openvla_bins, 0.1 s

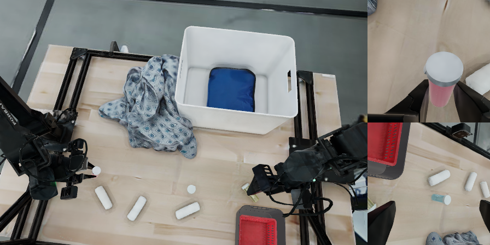R 198 178 637, -56 58 59, -79 -17 -59, 77. L -298 163 803, 55 32 77, 5 91 -41, 22. Camera 873, 2 -36 -93

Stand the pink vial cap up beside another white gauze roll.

128 128 128 128 128 128 249 130 129 128 128 135 130 35
